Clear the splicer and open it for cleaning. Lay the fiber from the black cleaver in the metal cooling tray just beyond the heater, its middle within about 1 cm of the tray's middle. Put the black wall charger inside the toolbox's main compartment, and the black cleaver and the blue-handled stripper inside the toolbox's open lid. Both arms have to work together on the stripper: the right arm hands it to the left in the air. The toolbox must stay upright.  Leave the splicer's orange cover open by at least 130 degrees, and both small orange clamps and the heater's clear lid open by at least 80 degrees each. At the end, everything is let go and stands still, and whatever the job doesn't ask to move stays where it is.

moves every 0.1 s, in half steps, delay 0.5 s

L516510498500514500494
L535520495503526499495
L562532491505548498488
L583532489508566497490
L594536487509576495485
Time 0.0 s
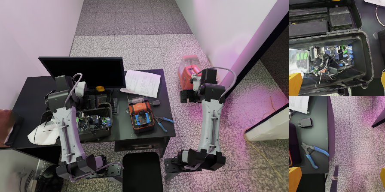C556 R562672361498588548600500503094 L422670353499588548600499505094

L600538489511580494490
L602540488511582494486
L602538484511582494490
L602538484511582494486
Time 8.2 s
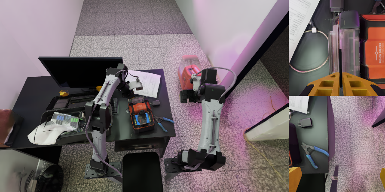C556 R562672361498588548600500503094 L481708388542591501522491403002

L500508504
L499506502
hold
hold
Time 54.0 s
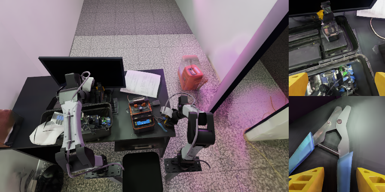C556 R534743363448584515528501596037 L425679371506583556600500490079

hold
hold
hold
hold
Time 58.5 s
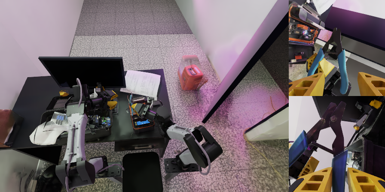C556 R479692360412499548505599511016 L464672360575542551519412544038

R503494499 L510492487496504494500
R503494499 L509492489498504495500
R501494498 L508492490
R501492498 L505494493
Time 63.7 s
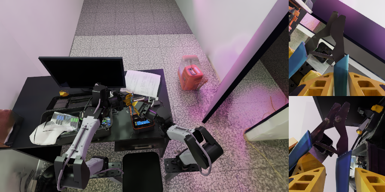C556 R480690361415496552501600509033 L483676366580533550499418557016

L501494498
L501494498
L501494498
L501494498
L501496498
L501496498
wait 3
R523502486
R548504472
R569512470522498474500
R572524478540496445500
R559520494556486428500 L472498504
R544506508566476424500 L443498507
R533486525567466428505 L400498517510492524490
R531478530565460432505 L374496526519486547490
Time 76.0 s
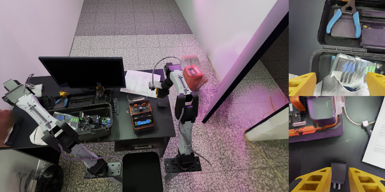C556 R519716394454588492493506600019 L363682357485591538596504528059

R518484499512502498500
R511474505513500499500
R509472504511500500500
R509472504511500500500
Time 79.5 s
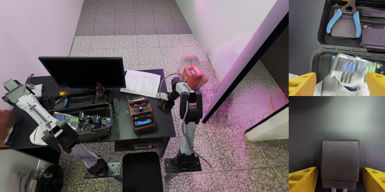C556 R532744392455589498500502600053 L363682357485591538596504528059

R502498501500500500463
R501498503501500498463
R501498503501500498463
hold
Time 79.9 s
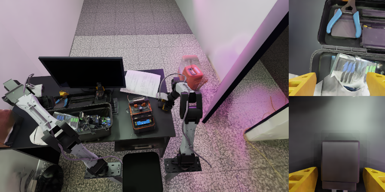C556 R531744392454589498500502600045 L363682357485591538596504528059

hold
hold
hold
hold
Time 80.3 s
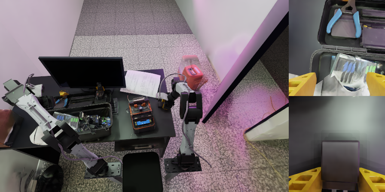C556 R531744392454589498500502600037 L363682357485591538596504528059

hold
hold
R503498503
R503500503
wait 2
R504472502
R506444500
R507408505504502502490
R509382510507504503490
R507348514514506504490
R504324517518508503490
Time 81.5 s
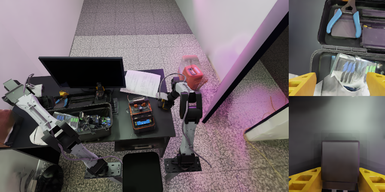C556 R531744393455589498500502600037 L363682357485591538596504528059

R490316513520508504490
R476322505519510506490
R436362487517510507490
R393398471514510508490
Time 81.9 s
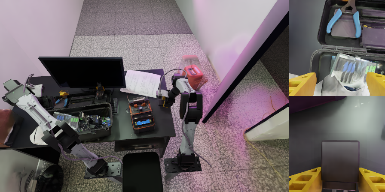C556 R532734391455589492500509600037 L363682357485591538596504528059

R361434453508510508490
R357458449504512506490
R365478440498516506490
R371490440495518502490
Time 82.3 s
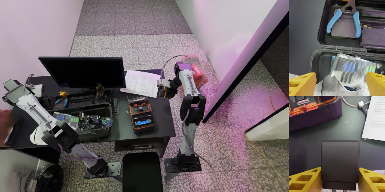C556 R531709393455589499504504600037 L363682357485591538596504528059

R375492442495518502490
R374490443497518501490
R378488445497518501490
R379490448497520501490
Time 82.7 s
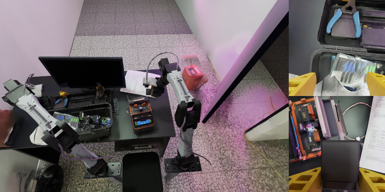C556 R510699390453588505503496600037 L363682357485591538596504528059

R377490458499520502490
R370492468501520503490
R368500469500518500490
R367502471502518501490
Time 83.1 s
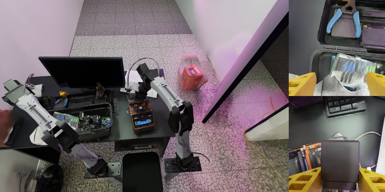C556 R481700380452587506506496600037 L363682357485591538596504528059

R372510470502518501490
R375520472502518501490
R401560478503518499490
R426596486503514499490
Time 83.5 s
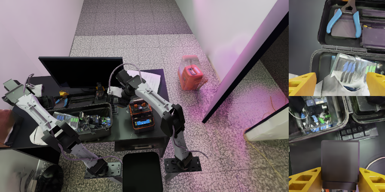C556 R461698372451587508509496600037 L363682357485591538596504528059

R465600496500512496490
R494600500498510490490
R507570503498508490490
R510542502499506493490
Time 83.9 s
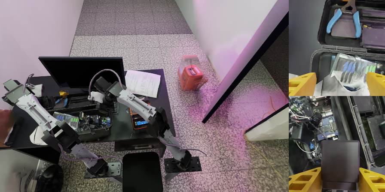C556 R434701364450586511513495599037 L363682357485591538596504528059

R508520501
R506514500
R509512499
R507510499
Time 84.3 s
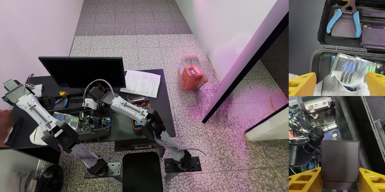C556 R425714362450585513517494598037 L363682357485591538596504528059

R506506500
R503498499
R502492501
R502490501
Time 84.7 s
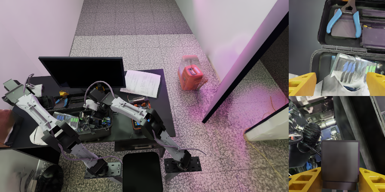C556 R426717362451586514518495598037 L363682357485591538596504528059

R500488500
R500488500
R500488500
R500488500
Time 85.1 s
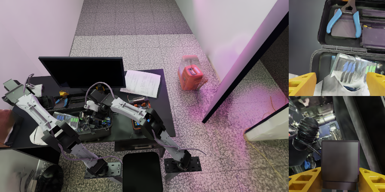C556 R426719362453587514519495598037 L363682357485591538596504528059

R500490500
R491498490
R482508480501496503490
R481520479
R485532483
R494532493
R500532500
R502522501
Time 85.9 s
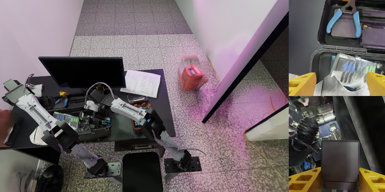C556 R426720362452587514519494598037 L363682357485591538596504528059

R502514501
R502510501
R501508503
R502508501501500498514
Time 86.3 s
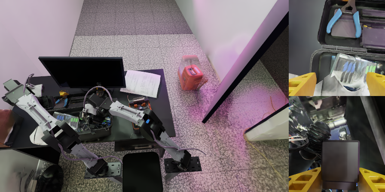C556 R423723359451586514517494598037 L363682357485591538596504528059

R501506503501500498508
R502506501501500498507
R500506500
R500506500
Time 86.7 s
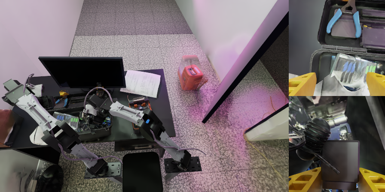C556 R423725359451586514517494598037 L363682357485591538596504528059

R500504500
R500506500
R500504500
R500504500
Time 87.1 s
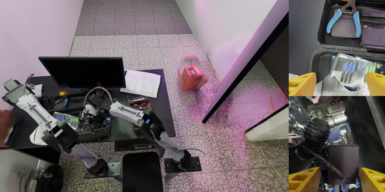C556 R423725359451586514517494598046 L363682357485591538596504528059

R500504500
R500504500
R500504500
R500504500
hold
R500504500
R500504500
R500504500
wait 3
R500486500
R502466501
R508434506
R512408514501500507500
R539392510503500508509
R559374505504500510509
R582356500504502510515
R596344494504502512511
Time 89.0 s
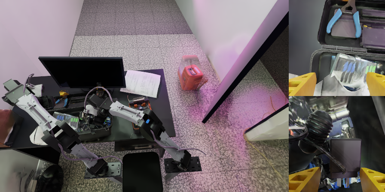C556 R425723358454588512517495598046 L363682357485591538596504528059

R582370491504500512510
R563406489502498510506
R538452492498496506500
R520480493
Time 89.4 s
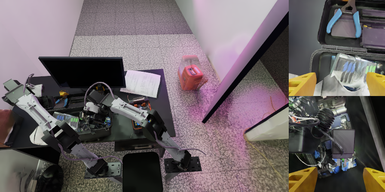C556 R431712357456589512516495599057 L363682357485591538596504528059

R512490496
R510488498
R510488498
R510488498
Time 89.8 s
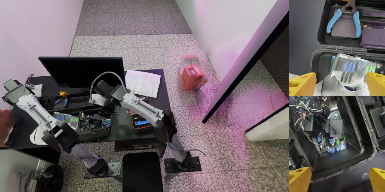C556 R443693357453587516518492598069 L363682357485591538596504528059

R508488497
R506486496
R503486497
R503490499
